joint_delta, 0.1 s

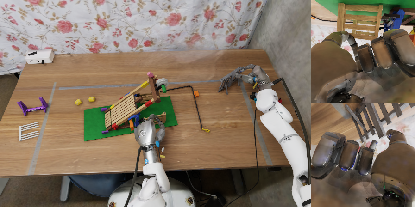R joints -44 -50 -17 -79 7 -17 -8, 711 -461 130, 61 42 -67, -58 82 -1, 28, tips -45 -145 240, -42 -181 240, -19 -147 138, 2 -149 134, 22 -157 126. L joints 61 7 55 -97 42 49 45, 494 -56 82, 64 -38 -67, 67 70 25, 0, tips -62 167 218, -65 172 221, -35 155 127, -17 158 124, 2 165 116. Camera 33 -8 896, 56 -3 -83, -6 -100 0

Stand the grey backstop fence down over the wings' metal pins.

R506503500506500501498502t500499500i500500500m500500500r500500500l500500500 L505499497500511501488500
